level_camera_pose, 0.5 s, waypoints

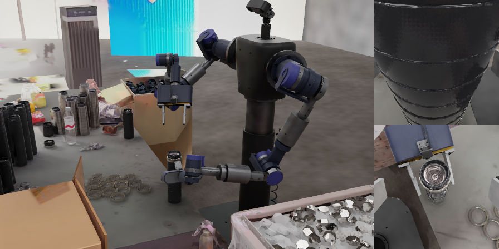R -59 611 1713, -3 78 -63, -100 1 6, 83. L -55 832 1645, -24 37 90, 97 -2 26, 88. Camera 974, 0 34 94, 100 0 0
R485653678497578437400501506083 L486708661476537590597498526088

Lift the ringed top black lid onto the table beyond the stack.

R486681662500579438400500501084 L486708661476537590597498526087
